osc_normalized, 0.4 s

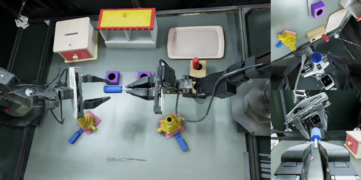R -6 -35 209, -1 100 0, 100 1 -1, 6. L -8 35 209, 33 -74 -58, 87 1 49, 44. Camera -241 -192 854, 33 20 -92, 7 -98 -18

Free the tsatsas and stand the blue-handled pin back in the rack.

[0.000, 0.000, 0.000, 0.000, 0.000, 0.000, 1.00, 0.001, -0.014, -0.002, 0.000, 0.000, 0.000, -0.38]
